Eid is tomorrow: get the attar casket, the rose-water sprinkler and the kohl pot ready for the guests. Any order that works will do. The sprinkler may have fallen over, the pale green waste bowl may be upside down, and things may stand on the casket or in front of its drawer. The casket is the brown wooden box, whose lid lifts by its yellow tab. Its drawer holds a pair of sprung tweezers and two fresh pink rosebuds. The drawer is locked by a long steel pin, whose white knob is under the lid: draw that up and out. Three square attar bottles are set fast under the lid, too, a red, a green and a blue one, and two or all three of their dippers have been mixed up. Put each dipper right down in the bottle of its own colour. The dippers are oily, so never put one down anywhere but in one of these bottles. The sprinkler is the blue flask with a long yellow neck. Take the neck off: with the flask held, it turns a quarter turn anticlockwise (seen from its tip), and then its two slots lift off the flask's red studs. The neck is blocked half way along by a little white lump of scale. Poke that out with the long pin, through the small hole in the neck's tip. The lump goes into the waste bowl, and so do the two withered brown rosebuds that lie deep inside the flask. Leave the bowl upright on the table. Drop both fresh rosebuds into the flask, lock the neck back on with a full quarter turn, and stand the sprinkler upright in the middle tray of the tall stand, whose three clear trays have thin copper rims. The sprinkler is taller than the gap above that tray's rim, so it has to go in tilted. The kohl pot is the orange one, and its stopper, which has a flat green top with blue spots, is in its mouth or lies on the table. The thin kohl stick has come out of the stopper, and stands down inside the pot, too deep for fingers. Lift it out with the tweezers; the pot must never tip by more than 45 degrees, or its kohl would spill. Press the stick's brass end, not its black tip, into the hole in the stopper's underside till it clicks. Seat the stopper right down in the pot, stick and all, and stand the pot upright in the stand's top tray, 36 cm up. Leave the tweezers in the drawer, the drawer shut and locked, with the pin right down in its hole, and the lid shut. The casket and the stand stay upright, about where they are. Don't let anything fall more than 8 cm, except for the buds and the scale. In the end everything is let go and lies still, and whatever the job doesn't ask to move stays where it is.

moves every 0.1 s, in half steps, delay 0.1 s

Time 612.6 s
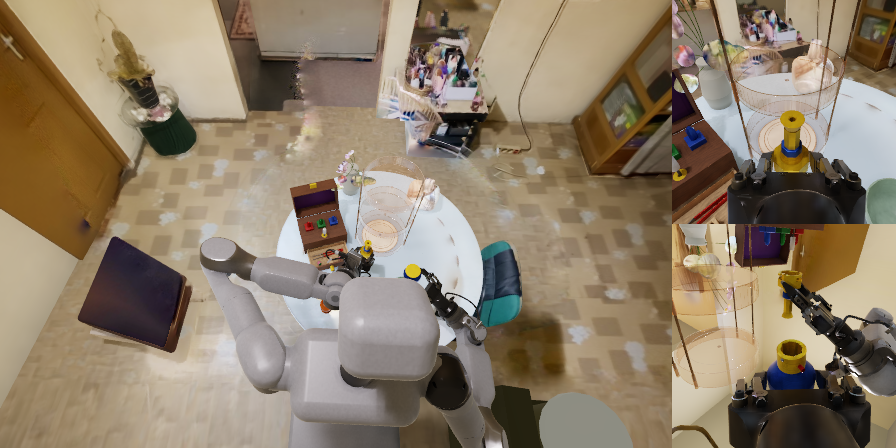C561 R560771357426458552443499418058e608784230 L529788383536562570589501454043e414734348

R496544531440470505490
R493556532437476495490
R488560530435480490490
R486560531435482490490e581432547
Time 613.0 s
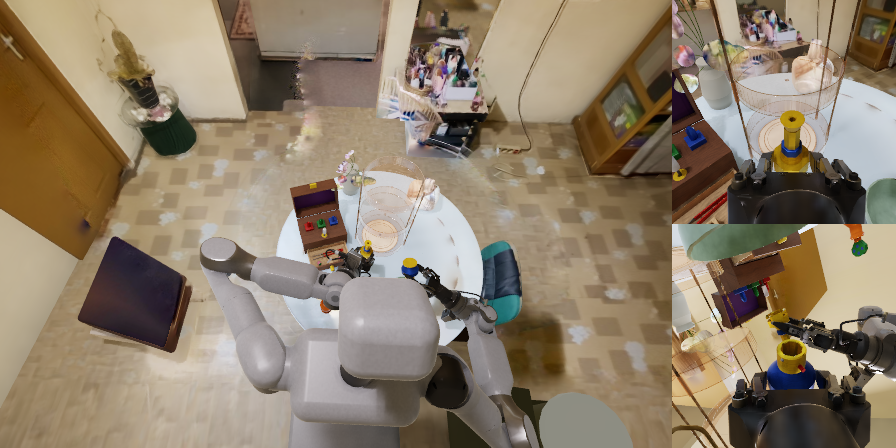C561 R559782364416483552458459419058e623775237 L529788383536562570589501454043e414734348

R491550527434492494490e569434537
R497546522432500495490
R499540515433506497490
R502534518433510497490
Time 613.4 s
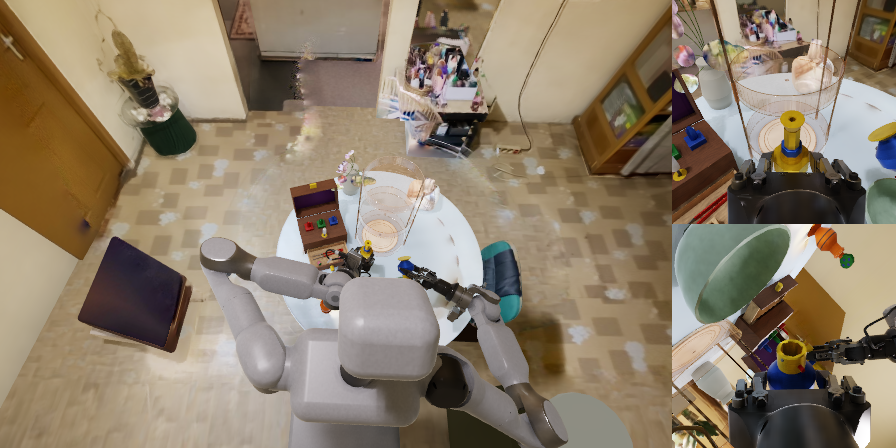C561 R559793370416513553457425449058e635763244 L529788383536562570589501454043e414734348

R506526511436514504490e541438525
R509516507438516512490e547424530
R510520498437518514490
R512516498438522516490
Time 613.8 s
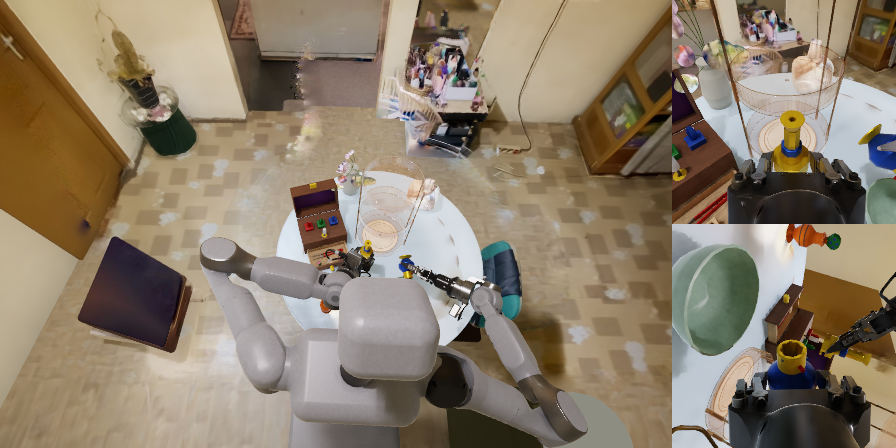C561 R562798372421533552460409496058e642751248 L529788383536562570589501454043e414734348

R512510491439524514490e539404531
R512506487438524512490e538394535
R508506474436522504490
R505502466436524500490
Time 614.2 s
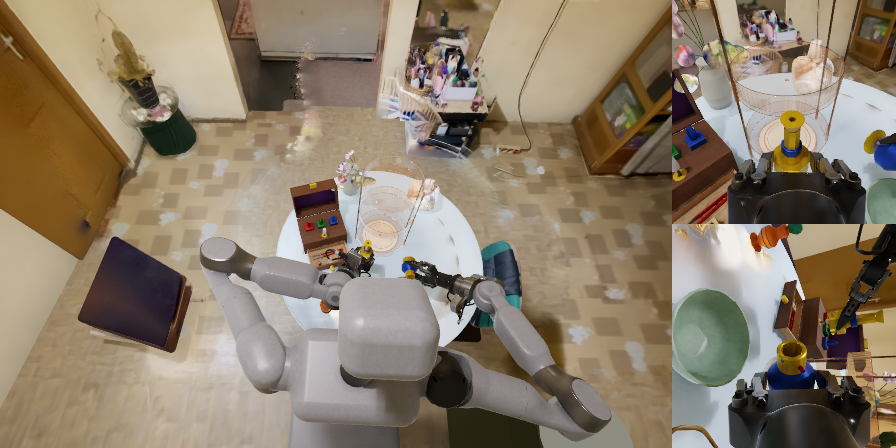C561 R565801370428551547472416547058e647737252 L529788383536562570589501454043e414734348

R502490463438524499490
R502490463438524499490
R505490466440524498490
R505492466440524498490
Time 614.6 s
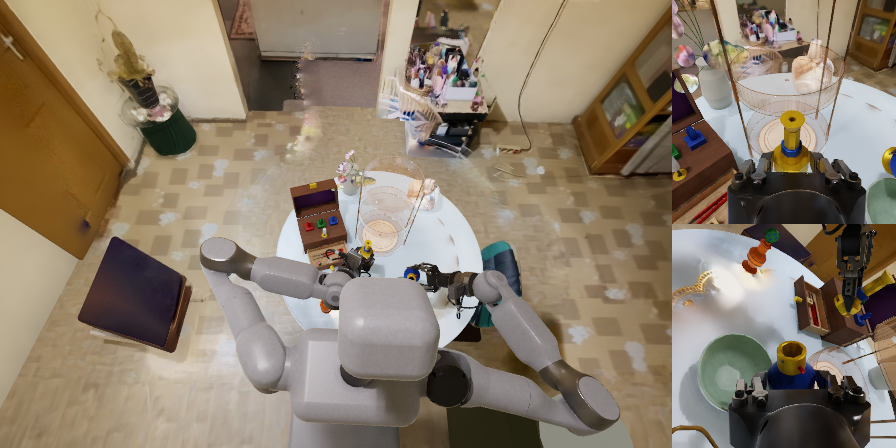C561 R566800361436570531484448584058e649731257 L529788383536562570589501454043e414734348

R505492468438526499490
R509492471438526499490
R509494488466514500490
R508498504493504498490
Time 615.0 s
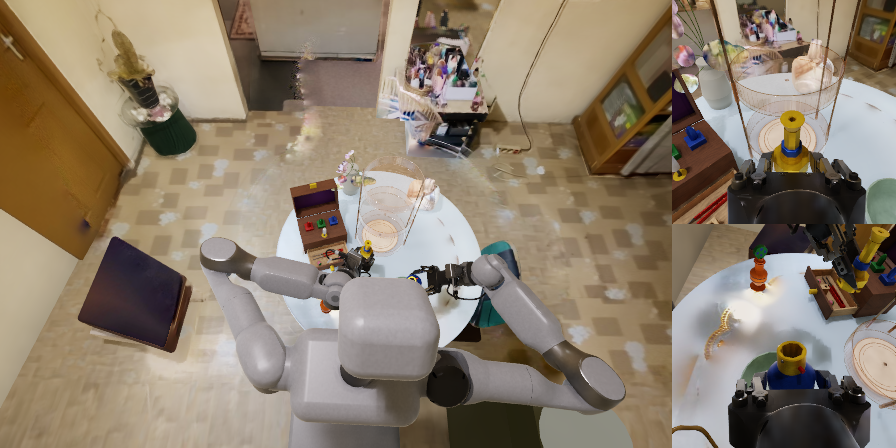C561 R567799355439579511499485599058e650724265 L529788383536562570589501454043e414734348

R504500505
R501498504
R501498504
R501498504
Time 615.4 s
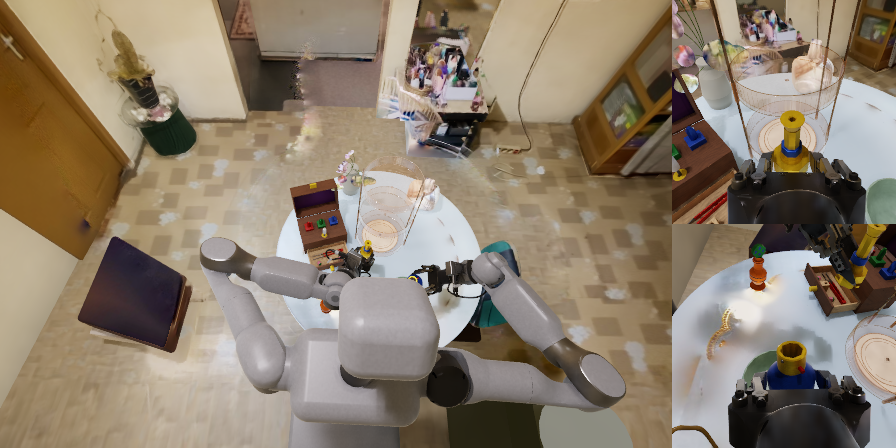C561 R567799355440579512499485599058e650726263 L529788383536562570589501454043e414734348

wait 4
R499502520527494503490
R498502537553490506490
R493504534561490510490
R492506531558488509490
R491506529558486507490
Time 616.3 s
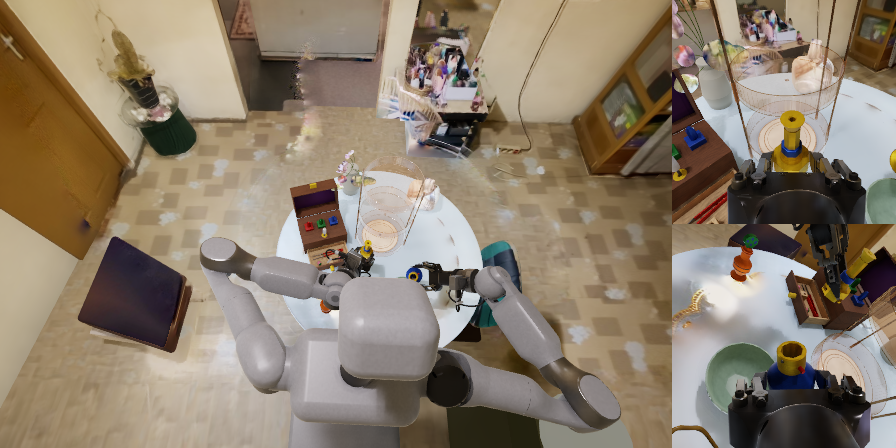C561 R567799364435565538493444583058e648733254 L529788383536562570589501454043e414734348

R491506529557484505490
R490508521552476498490
R487506517552470490490
R487502517552470485490
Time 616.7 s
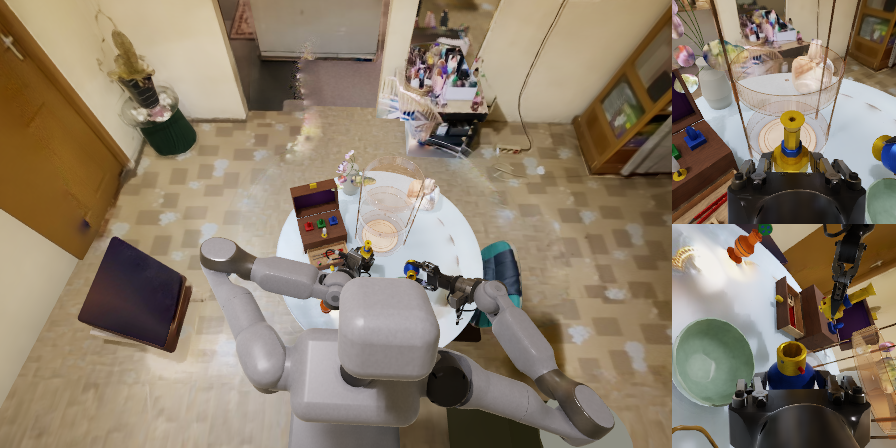C561 R565799370428548550479416550058e646738250 L529788383536562570589501454043e414734348

R486502516552470485490
R484496510552474485490
R486490503554478485490e499510504
R483482500555478488490e502498506
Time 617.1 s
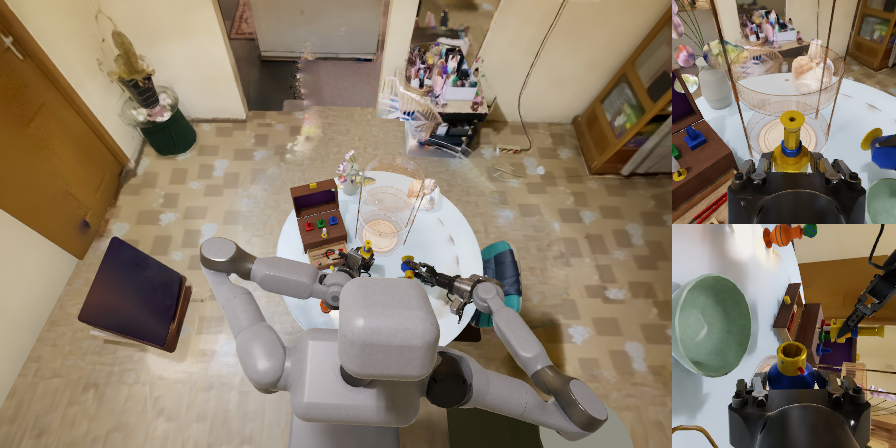C561 R562798372423536552462408507058e646741252 L529788383536562570589501454043e414734348

R484488497554476485490
R488486496557482486490
R489478493560486491490
R490474484561490499490e486532479
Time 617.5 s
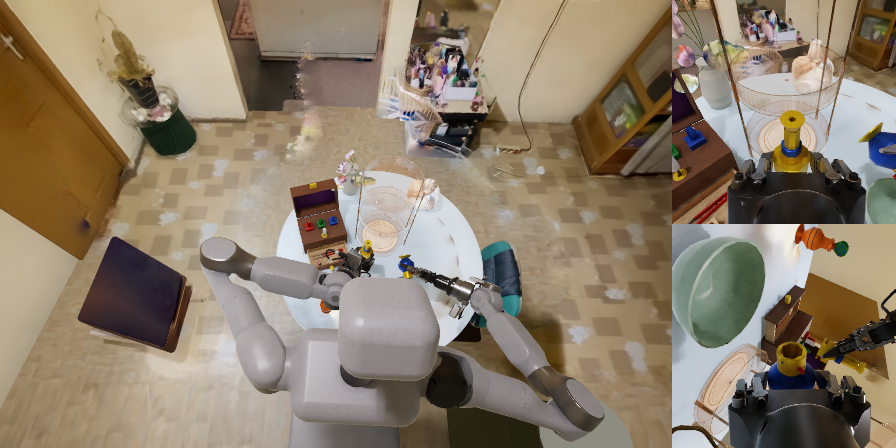C561 R559795371418522553454419463058e645745251 L529788383536562570589501454043e414734348

R496468482561494503490e483536476
R498470477561494503490
R498470477563496503490
R501478485545502501490
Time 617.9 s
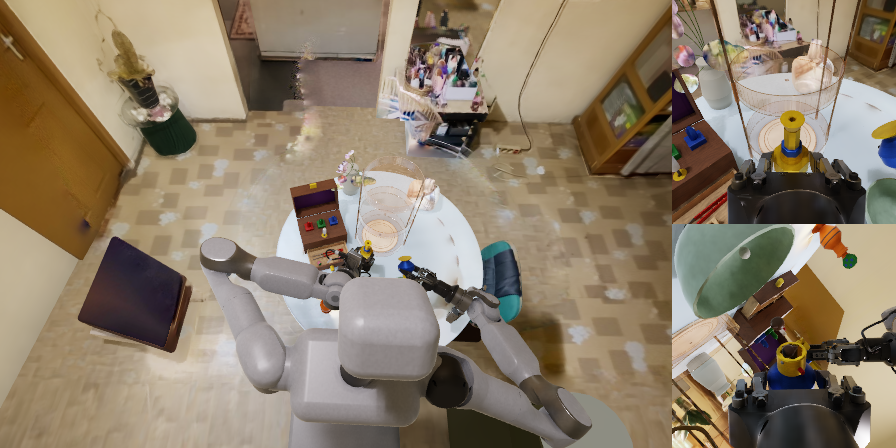C561 R559788367415496553458445428058e641753246 L529788383536562570589501454043e414734348

R503484490526506501490
R500482489522506501490
R500482487522506501490
R500482487522506501490
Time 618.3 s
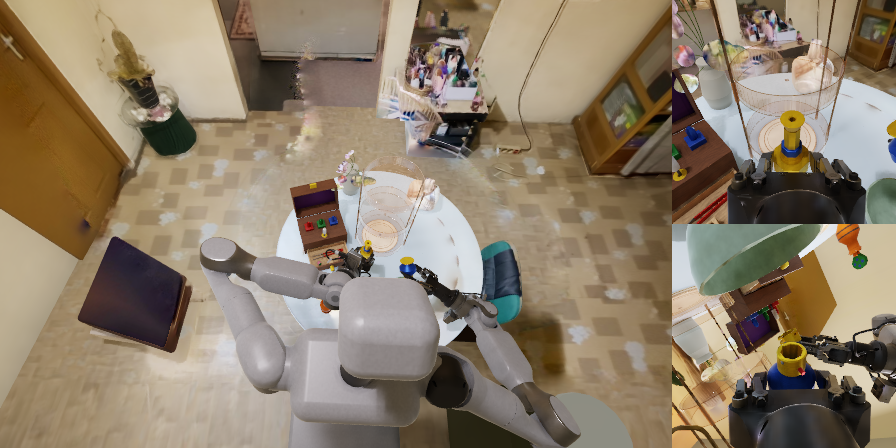C561 R559785365418487555454459421058e637759242 L529788383536562570589501454043e414734348

R500482489522508501490
R500482487523508500490
R500482487523506500490e486512486
R500482487522506501490e484516485
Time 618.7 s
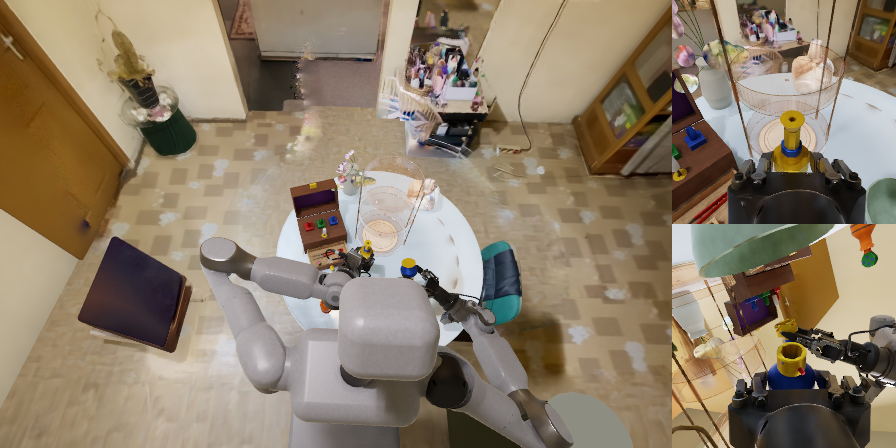C561 R560782363420479556450470418058e633762238 L529788383536562570589501454043e414734348

R500486487519508499490
R502482489522508501490
R502478489522508503490e454542474
R502478489522510503490e442552470
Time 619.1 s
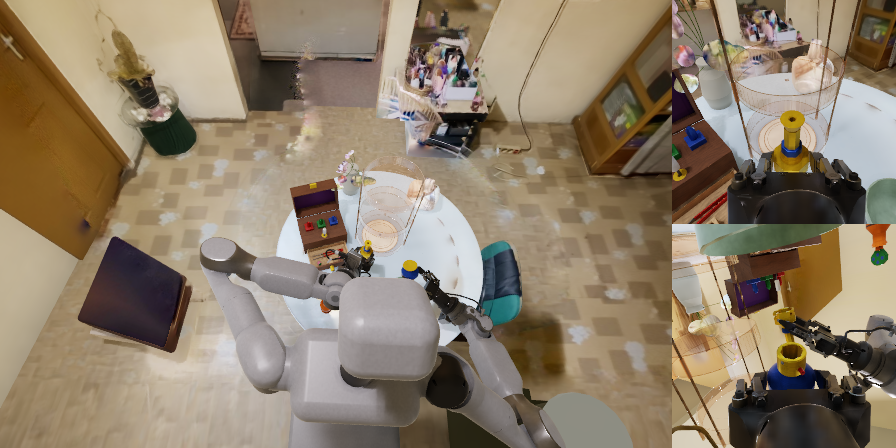C561 R560779360423471556446483417058e629766235 L529788383536562570589501454043e414734348

R505476490520510503490
R505472490522510503490
R502472489522510503490e435552479
R499484492511504502490e445542484
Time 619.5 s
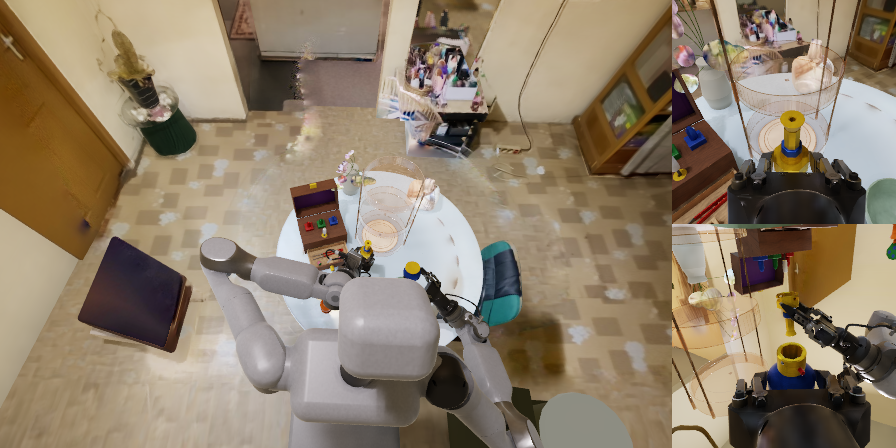C561 R560774358427460556440496420058e619775231 L529788383536562570589501454043e414734348

R502490499
R501494502
hold
hold
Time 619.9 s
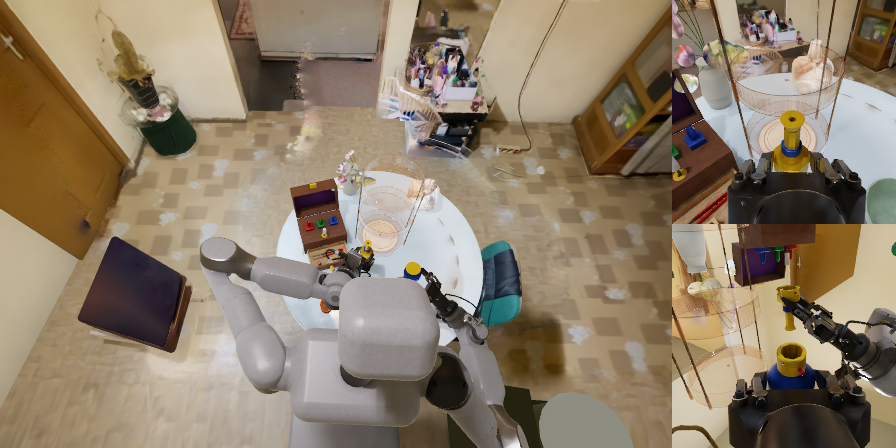C561 R561773358428459556440497420058e616777230 L529788383536562570589501454043e414734348

hold
R497516510479492501490
R493536522456484501490
R491546529442478500490
R489550528438476499490
R491550529438478499490
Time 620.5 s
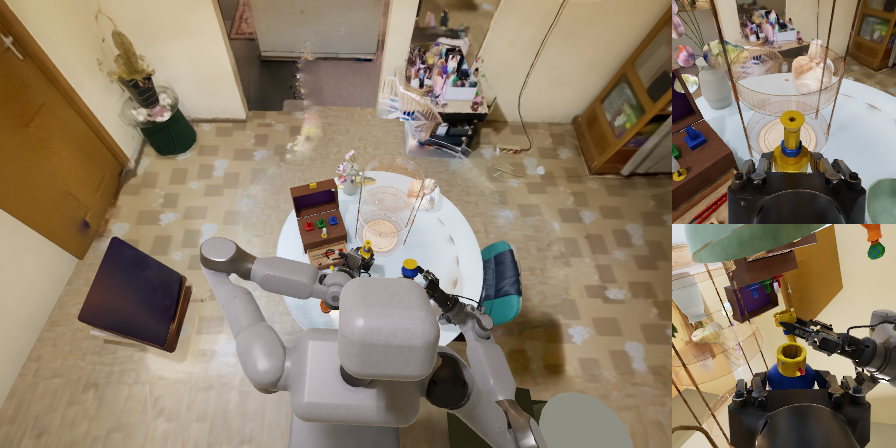C561 R559782364420481557451464420058e626770235 L529788383536562570589501454043e414734348

R493548528438480499490
R499544526434492499490
R503536525434502499490
R497530516435504498490e542438534
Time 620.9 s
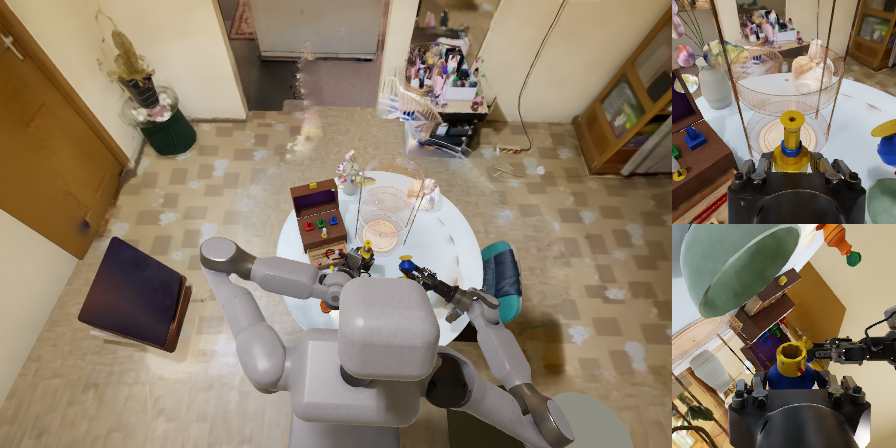C561 R559791369417505555456433440058e636761243 L529788383536562570589501454043e414734348

R500530517435504498490e547430549
R503524509436508506490
R509518501439516514490
R512514498440522517490e527428522
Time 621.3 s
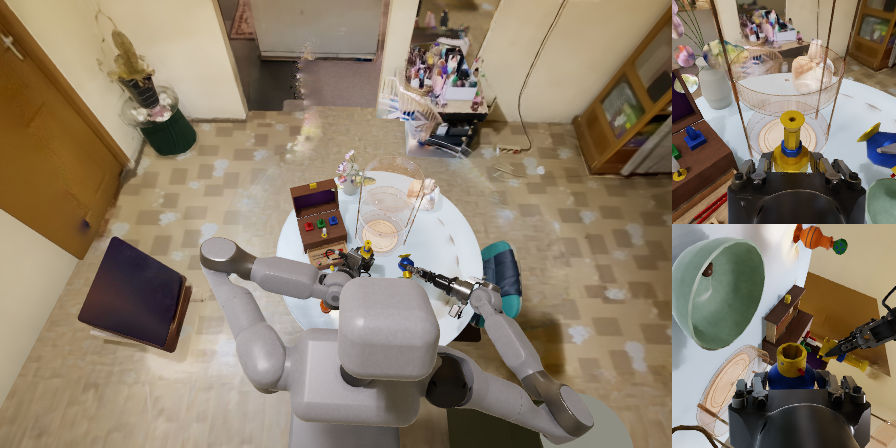C561 R561797372420530552458410487058e644747250 L529788383536562570589501454043e414734348

R514512497440522517490e534408535
R512514491442522515490
R512512487442524515490
R511502483442528517490
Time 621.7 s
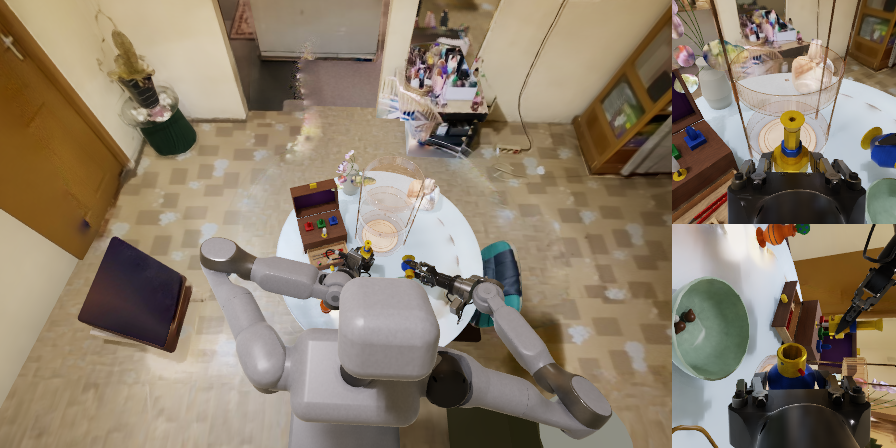C561 R564800371425544550472411536058e647737253 L529788383536562570589501454043e414734348

R512496481446532515490
R489496483445530518490
R465498487443526519490
R419504500443518519490
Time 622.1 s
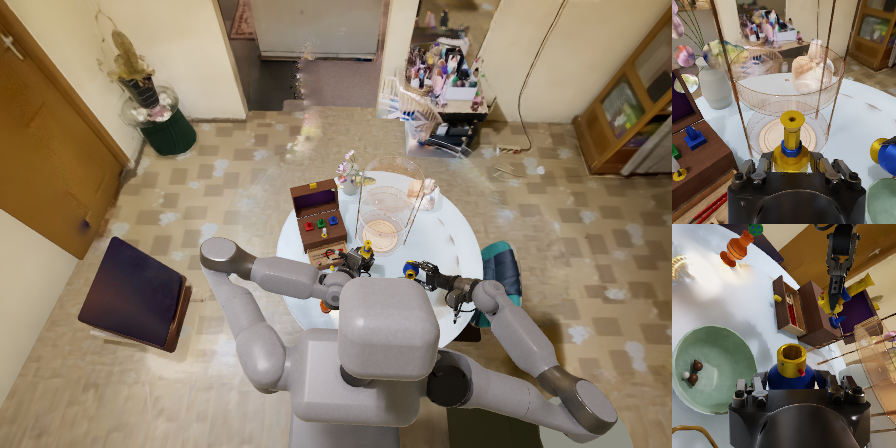C561 R563800368430555546495433574058e648728260 L529788383536562570589501454043e414734348

R382508509442512523490
R375532507444508522490
R388560507445510518490
R395580504447510517490
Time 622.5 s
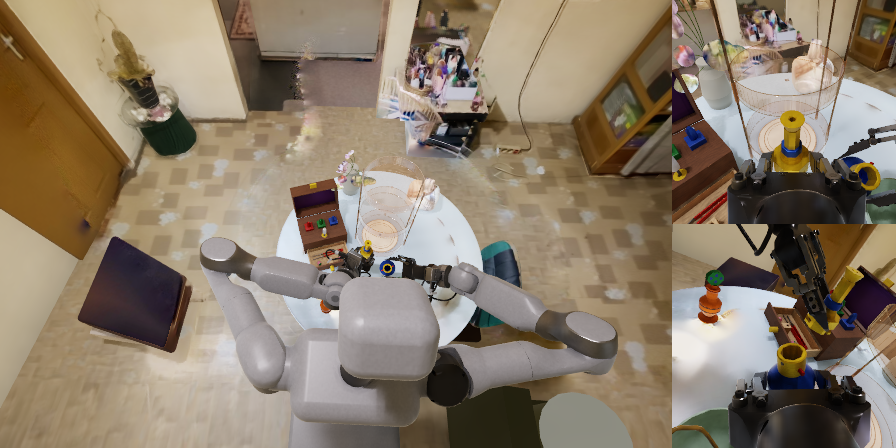C561 R538805371424558529513470594058e645709295 L529788383536562570589501454043e414734348

R395578510452508520490
R423576511462508514490
R448570510476506509490
R477548506489502506490
